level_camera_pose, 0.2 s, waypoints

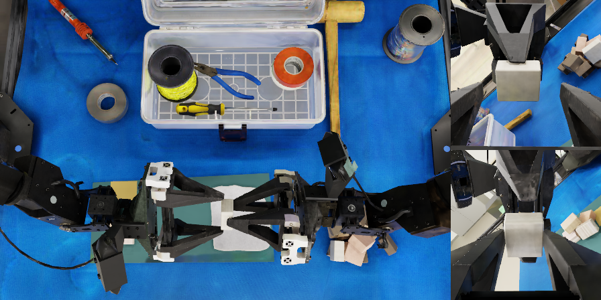R 11 618 35, -100 1 1, 2 71 70, 29. L -17 623 34, 100 0 -3, -3 71 -71, 56. Camera 785, -1 98 20, 100 1 0
R503654259400501501502571570029 L496656259600500497497571429056

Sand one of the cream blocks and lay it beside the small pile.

R503654259400501501502571570000 L496656259600500498498571429000
